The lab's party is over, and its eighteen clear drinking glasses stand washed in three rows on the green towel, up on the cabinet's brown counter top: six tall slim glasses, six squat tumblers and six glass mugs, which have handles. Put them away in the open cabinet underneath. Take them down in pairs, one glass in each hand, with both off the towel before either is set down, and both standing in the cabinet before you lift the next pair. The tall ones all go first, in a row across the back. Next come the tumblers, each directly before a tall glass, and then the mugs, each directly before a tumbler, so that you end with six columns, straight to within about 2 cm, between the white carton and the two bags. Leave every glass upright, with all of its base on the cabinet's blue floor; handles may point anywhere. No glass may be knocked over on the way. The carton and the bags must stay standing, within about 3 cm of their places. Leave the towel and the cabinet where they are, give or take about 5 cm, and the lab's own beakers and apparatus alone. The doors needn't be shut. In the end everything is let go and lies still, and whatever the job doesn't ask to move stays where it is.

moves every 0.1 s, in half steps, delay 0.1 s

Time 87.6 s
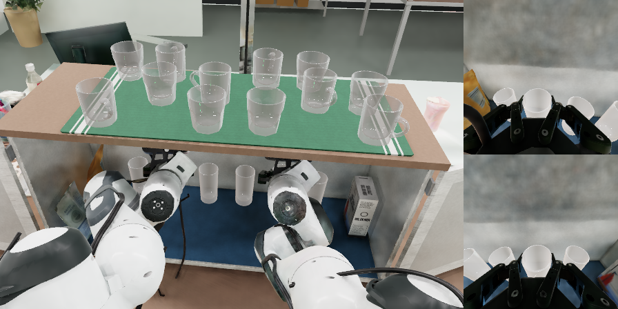C538 R539678460510546588599500489060e553618299 L456679469496542591600500504061e446613311

hold
R500508513 L499508513
R503518528 L497518530500504500490
R503530541 L497528540500506500490
R504536550 L497534549500508500490
R497534554 L497532549500506500490
R494526548 L500522538
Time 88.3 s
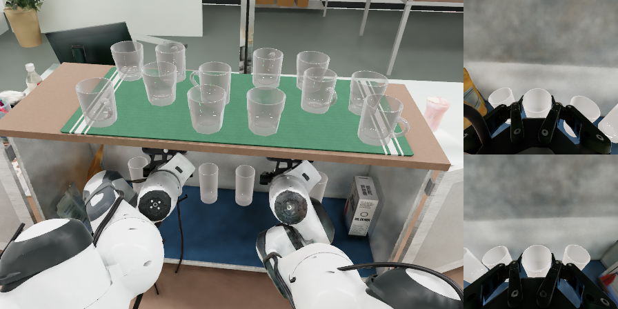C538 R541682462511547588599500488060e553619302 L455683472498543590600500502061e445614316

R491526540 L505520527
R489528530 L510520518
R487530525 L509522515
R489530524 L506524516
R489524524506500501490 L501520516
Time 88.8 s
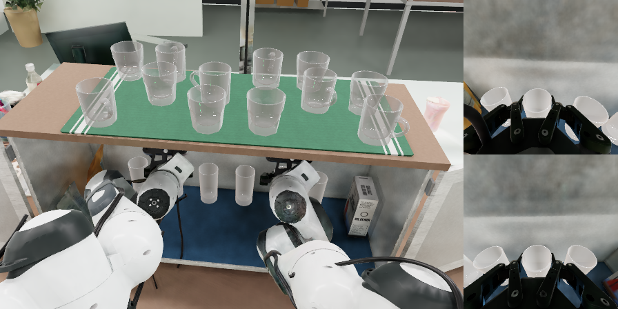C538 R541685466511547587599499489060e554621306 L455686475500544590600499501061e444615321

R491524524505502502490 L501520518
R491524524505502502490 L499520517
R492522523505502502490 L500516515
R494518523505502502490 L500512515
R494514522505502502490 L500508513
